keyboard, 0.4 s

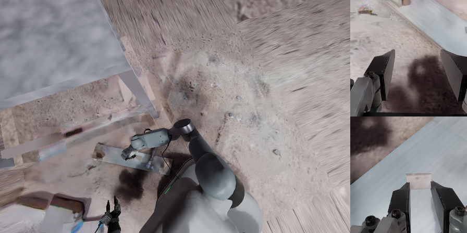R -398 1089 -89, -49 78 -40, -64 0 77, 21. L -429 938 -344, -45 59 66, 82 -2 58, 47. Camera 1170, -1 97 23, 100 1 0

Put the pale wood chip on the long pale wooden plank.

R> a9 f35 s7 x21 L> x1
